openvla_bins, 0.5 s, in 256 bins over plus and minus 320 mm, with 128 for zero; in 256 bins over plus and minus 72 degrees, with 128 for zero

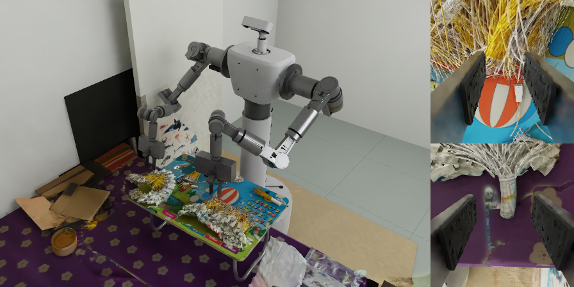R -376 138 2239, -13 91 40, -80 -34 50, 45. L 0 206 1638, -1 86 52, -87 -26 41, 31. Camera 1466, 0 -83 -56

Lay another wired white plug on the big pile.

128 128 128 128 128 128 118 134 129 157 132 116 118 82
